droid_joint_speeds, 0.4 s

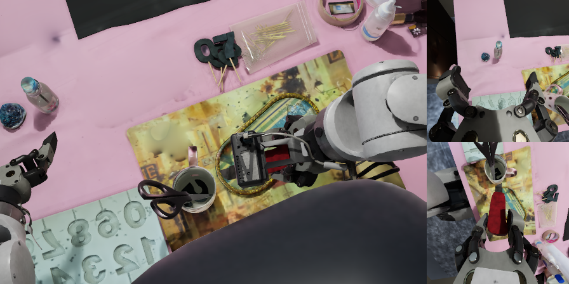R joints -7 -20 2 -135 -15 -11 61, 284 -129 218, 11 42 -90, 97 -23 1, 40. L joints 89 -85 -92 -126 77 -6 -64, 455 231 217, 79 -15 -59, -15 -99 4, 121. Camera 183 12 1005, 20 -8 -98, -38 -93 0

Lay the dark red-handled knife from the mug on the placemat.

[-0.19, 0.62, -0.11, -0.04, -0.35, -0.48, -0.61, 1.00, 0.00, 0.00, 0.00, 0.00, 0.00, 0.00, 0.00, 0.00]
